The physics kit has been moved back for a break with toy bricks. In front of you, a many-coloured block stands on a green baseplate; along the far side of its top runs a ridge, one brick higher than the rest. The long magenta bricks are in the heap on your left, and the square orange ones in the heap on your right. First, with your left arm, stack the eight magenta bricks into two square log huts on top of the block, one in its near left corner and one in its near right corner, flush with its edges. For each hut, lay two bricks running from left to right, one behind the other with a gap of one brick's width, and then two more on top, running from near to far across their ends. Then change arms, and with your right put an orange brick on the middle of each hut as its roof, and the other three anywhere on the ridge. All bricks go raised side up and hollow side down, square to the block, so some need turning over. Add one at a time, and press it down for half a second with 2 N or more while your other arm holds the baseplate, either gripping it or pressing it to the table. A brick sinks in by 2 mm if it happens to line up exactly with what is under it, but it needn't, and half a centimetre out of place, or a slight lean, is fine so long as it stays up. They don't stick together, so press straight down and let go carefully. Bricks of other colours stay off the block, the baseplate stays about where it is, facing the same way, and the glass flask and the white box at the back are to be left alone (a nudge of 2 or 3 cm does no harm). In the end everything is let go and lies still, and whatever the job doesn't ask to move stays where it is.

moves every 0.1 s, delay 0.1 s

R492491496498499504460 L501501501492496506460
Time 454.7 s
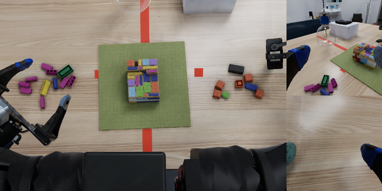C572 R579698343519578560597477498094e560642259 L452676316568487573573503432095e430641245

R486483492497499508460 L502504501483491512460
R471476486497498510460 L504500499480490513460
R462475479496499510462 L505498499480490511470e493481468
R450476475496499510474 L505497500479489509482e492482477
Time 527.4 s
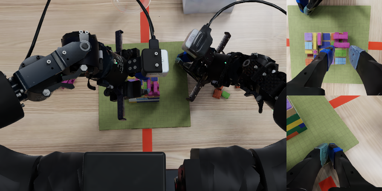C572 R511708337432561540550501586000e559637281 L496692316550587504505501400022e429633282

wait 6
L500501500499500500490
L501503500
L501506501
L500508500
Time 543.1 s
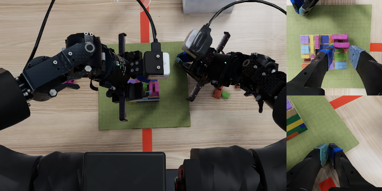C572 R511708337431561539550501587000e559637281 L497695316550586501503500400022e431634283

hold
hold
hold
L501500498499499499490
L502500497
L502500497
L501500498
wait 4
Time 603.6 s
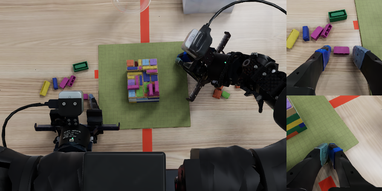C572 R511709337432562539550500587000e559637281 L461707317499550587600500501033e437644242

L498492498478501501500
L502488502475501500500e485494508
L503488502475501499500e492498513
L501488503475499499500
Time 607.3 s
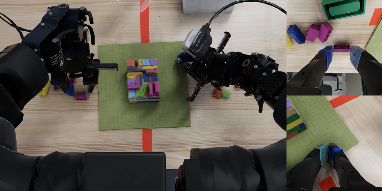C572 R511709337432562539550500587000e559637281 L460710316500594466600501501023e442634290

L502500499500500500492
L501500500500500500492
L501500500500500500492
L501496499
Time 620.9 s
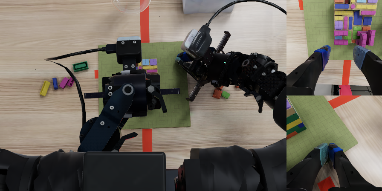C572 R511709338432562540550499587000e559637281 L488693313499595531600499505035e460650253

L459491520493516501487e471499525
L449498525492518502493
L450503525491519503500
L453513522489519504500
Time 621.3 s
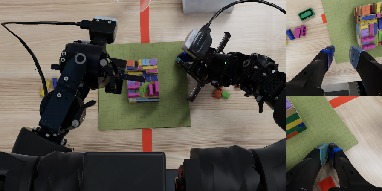C572 R511709338432561540550500586000e559637281 L473690320505598520598499481023e450649261

L454518521490518505500
L465522514490518505500e480485529
L475523510490519506500e486486529
L488519504494512504500
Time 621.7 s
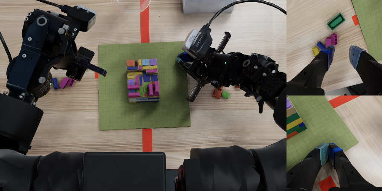C572 R511709337432561540550500587000e559637281 L458698326502600505589500454023e441645272

L495514501498503502500
L500507500
L501503500
L503500501
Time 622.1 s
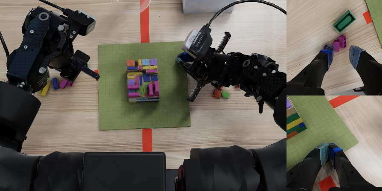C572 R511709337432561540550500586000e559637281 L455702327500600500586500449023e440643275

L502500502
L502500502
L502500502
hold
hold
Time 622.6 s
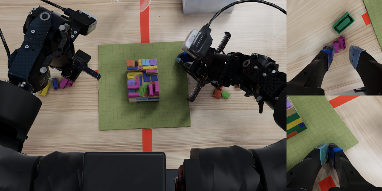C572 R511709337432561540550500586000e559637281 L455702327500600500586500449023e440643275

hold
L501506500
L501512500500501499500
L500514498
L498512499
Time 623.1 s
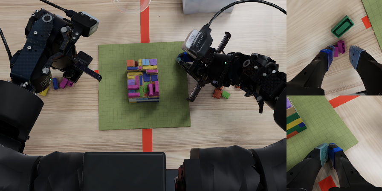C572 R511709337432561540550500586000e559637281 L456705327501600501585500448023e441643276

L499509500
L500508499
L500505499
L500504499
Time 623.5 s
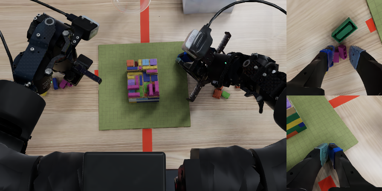C572 R511709338432561540550500586000e559637281 L456709327501600501585500448023e442643276

L500502500500500500488
L500501500500500500488e497497503
L500500500500500500492e496497503
L497500500
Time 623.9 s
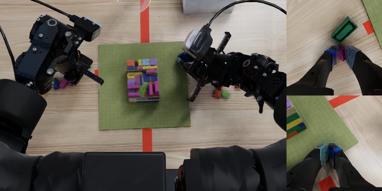C572 R511709337432561540550500586000e559637281 L457709327501600501585499447012e442643277

L496500500
L497500500
L498500500499499501494
L498500500499499501494
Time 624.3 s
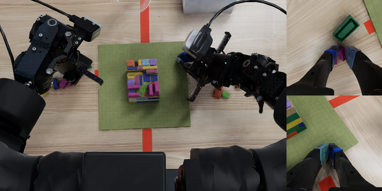C572 R511709337432561540550500586000e559637281 L456709327501600501585500447012e441642277

L500500500500500500495
hold
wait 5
L500495500
L500490500
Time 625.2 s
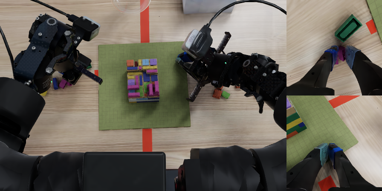C572 R511709338432561540550500586000e559637281 L456709327500600500585500448012e441642277

L501489496500488500490
L503491493501476500490
L505496488500472500490
L506498488500472499490
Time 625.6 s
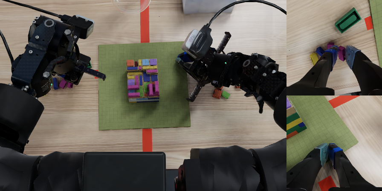C572 R511709338432561540550500586000e559637281 L456706325499600500594501467011e441644274

L508500487500472499490
L507502487501472500490e501504488
L508504487501472499490e502504488
L507504488500473500490
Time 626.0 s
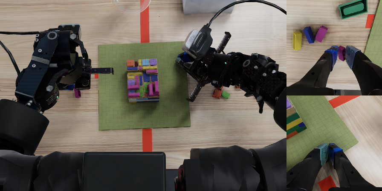C572 R511709338432561540550500586000e559637281 L459707319500600500600500508011e442646269

L503506493500483500490
L504506500501495499490
L500505502
L500504501
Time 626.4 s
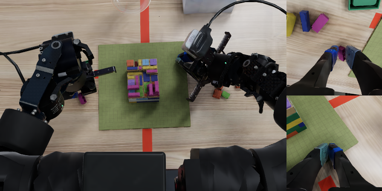C572 R511709338432561540550500586000e559637281 L460709317499600501597500526011e444647266

L501501501500500500514
L501500501500500500510
L501500501500500499508e505502498
Le505502498
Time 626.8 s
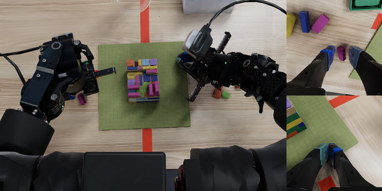C572 R511709338432561540550500586000e559637281 L460709317500600501597500526021e444647266

hold
hold
L499494500
L499488500
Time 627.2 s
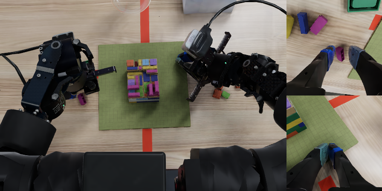C572 R511709338432561540550500586000e559637281 L460709317501600500597499526021e445647265

L500486503508510501500
L498489503515520503500
L500491500517525502510
L500491501517525500510
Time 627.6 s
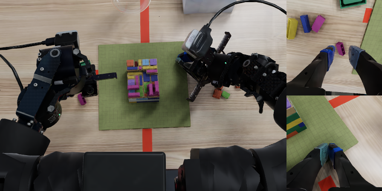C572 R511709338432561540550500586000e559637281 L460705317500599512600499509023e441647261

L499490502517524498506
L499490500516524497500
L499490499516524496500
L498490500516524495500
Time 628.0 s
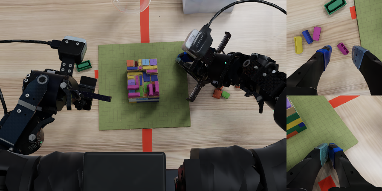C572 R511709338432561540550500586000e559637281 L460702318510594534597499474031e433644252

L496491499515524494500
L494491499515524493500
L493495497513523491500
L491498495512523490500
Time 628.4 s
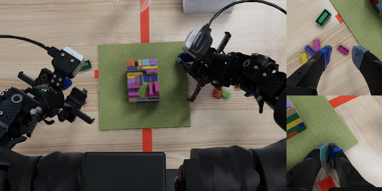C572 R511709338432561540550500586000e559637281 L461698317533582546581500442031e424637247

L488501495511523490500
L489504495510523490500
L490505496508523488500
L490505496507523487500
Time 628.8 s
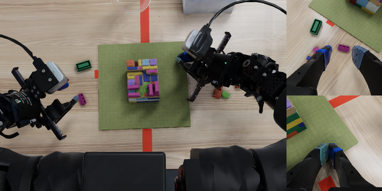C572 R511709338432561540550500586000e559637281 L459698315562567542557500417031e418632250

L488505496506523487500e501499541
L490505495504523487500e510502550
L492509497502514494500
L496513501500503499500
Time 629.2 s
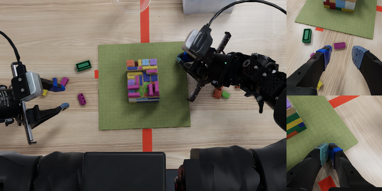C572 R511709338432561540550500586000e559637281 L455699313583550525528501404031e419633263

L500508500
L501503500
hold
L502499501
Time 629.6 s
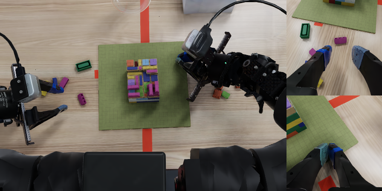C572 R511709338432561540550500586000e559637281 L455702312583550524527501404031e421634266

L502499501
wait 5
L500496500497498509500
L499492500494495519500
L503487499493495522500
L509488498493496522500
L513494497492495521500
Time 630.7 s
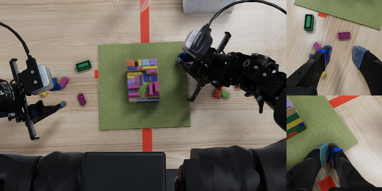C572 R511709338432561540550500586000e559637281 L454700313565572524534499406031e416629260

L513500497491495521500e499497506
L508506498494497512500e500498511
L506508497498501503500
L498508497
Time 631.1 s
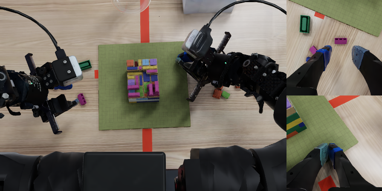C572 R511709338432561540550500586000e559637281 L459700313547586519540499408031e415628261

L499504497
L500501498
L500502498
L500502498
hold
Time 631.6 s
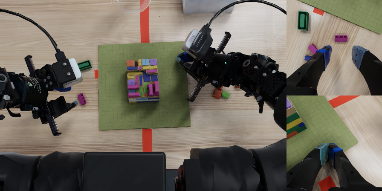C572 R511709338432561540550500586000e559637281 L458702313547586519540499408031e416629261

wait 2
L507507502
L514514505501499500500
L512514504
L503511502
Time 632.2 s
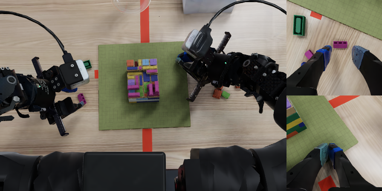C572 R511709338432561540550500586000e559637281 L462705314547586520541499409031e418631262

L498509501e500498508
L499508501e499497509
L500505500
L497503501
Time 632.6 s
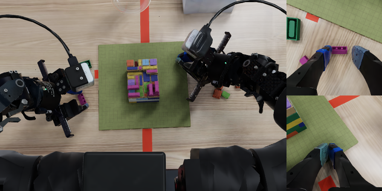C572 R511709338432561540550500586000e559637281 L462709314547586520541499409031e419632264

L498500501500500500483
L499499501500500500483
L500499501501500500490
L500500501501500500492
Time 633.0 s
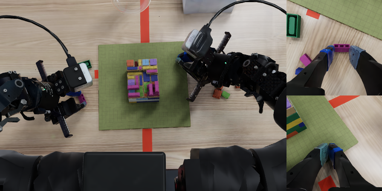C572 R511709338432561540550500586000e559637281 L462709314546586520541499409022e419632265

L500500500500500500492
L499500500500500501492
L500495500
L500490500
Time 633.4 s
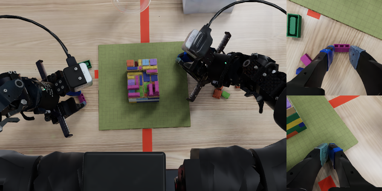C572 R511708338432561540550500586000e559637281 L462709314546586520541500409022e419632265

L499490500497506509490
L497493500494512519490e502494521
L502493501495515522490e507497527
L505496498495516522490
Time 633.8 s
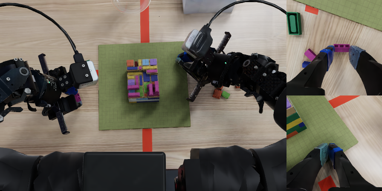C572 R511708338432561540550500586000e559637281 L460706314531595510532500405022e419630269

L504500496496515522490
L504502498497515523490
L503504497498515523490
L503504499499515523490
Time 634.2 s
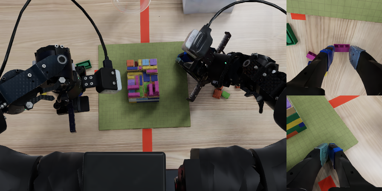C572 R511708338432561540550500586000e559637281 L461707312500600500511500401022e425633277

L500506499500509515490
L502507500500503504490
L498506501
L498504500
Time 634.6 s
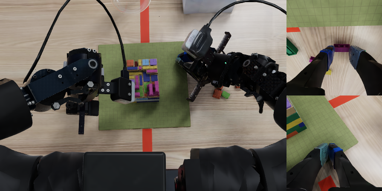C572 R511708338432561540550500586000e559637281 L461709312484599500501500400022e431635281

L500502500500500500514
L501501500500500500512
L501501499500500500508
hold
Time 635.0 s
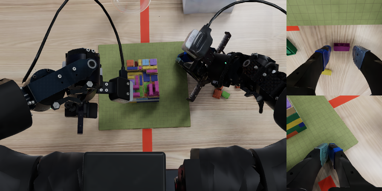C572 R511708338432561540550500586000e559637281 L461710312483599500501500400033e431635281

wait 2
L501494500
L501488500
L501484500500500488500
L499483503500500476500
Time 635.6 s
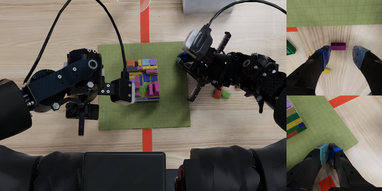C572 R511708338432561540550500586000e559637281 L462708311487599499500499400033e430634280

L495483504500499472500
L497483502500499472500
L495485501500499472500
L491486501499499472500
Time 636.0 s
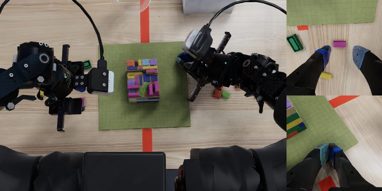C572 R511708338432561540550500586000e559637281 L463701312527596500499500400033e418627275

L484493501499499474500
L480499503499499474500
L479505502498498474500
L479507503499498474500
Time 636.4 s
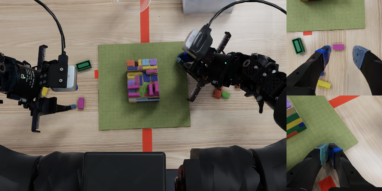C572 R511708338432561540550500586000e559637281 L460698311564577500499500400033e414622274

L487511502499499485500
L490514501499499497500e514518501
L497508501e507511496
L501501504
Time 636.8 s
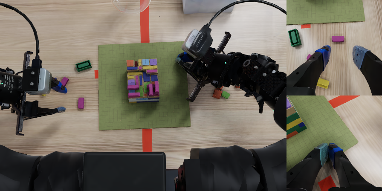C572 R511708338432561540550500586000e559637281 L455702311576565499498500400033e419627277

L499499503
L500499502
L500499502
L500499502
hold
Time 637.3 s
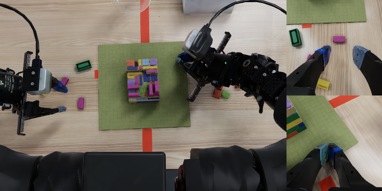C572 R511708338432561540550500586000e559637281 L455702311577564500499500400033e420628276

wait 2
L506503500
L512506500
L518508499
L519508499499501499500
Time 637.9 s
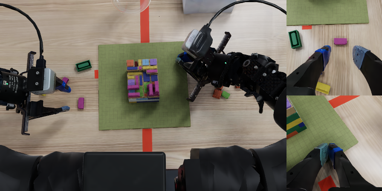C572 R511708338432561540550500586000e559637281 L458703312576565500500500400033e421629276

L512509499
L504511500e512511500
L497510499e510509499
L499508500
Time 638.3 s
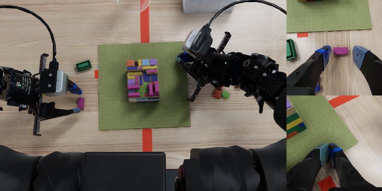C572 R511708338432561540550500586000e559637281 L462707312577564499499500400033e425632277

L500505500
L500504500
L500502500500500500480
L500501499500500500480
